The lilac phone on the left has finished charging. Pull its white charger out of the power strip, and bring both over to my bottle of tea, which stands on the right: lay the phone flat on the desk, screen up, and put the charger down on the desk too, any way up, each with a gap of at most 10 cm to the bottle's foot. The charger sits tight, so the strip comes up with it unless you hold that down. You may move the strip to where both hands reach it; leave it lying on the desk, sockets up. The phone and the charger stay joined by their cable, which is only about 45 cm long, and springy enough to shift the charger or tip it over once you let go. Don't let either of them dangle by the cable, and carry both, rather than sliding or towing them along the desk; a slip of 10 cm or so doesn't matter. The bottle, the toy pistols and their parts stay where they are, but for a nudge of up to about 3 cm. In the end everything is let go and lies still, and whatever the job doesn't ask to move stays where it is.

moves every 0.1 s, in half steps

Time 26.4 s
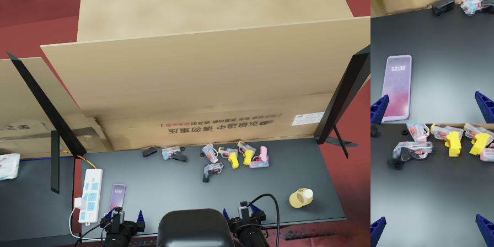C566 R552815297483562577598500521104e576747183 L442814295507558581599502489103e434751176

L483512511482498501500
L468524520464498501500
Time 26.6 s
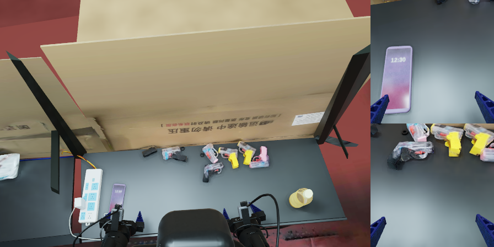C566 R552815297483562577598500521104e576747183 L440817295507567574599501490103e432755180

L457516537460498503490
L453520539454498505490
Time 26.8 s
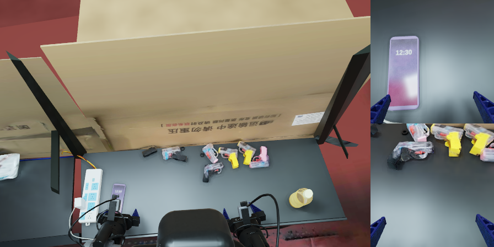C566 R552815297483562577598500521104e576747183 L435820297506579561600500491097e426762192

L451522542454498505488e424564659
L451524542452498504493e432540667
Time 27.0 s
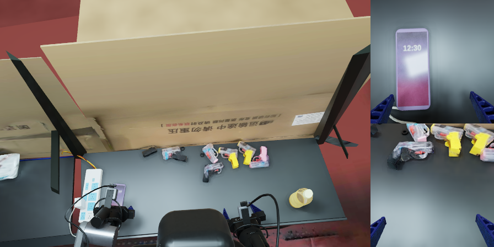C566 R552815297483562577598500521104e576747183 L430823300504589545600500491090e419768208

L455522537458498505492
L461518533466496503495
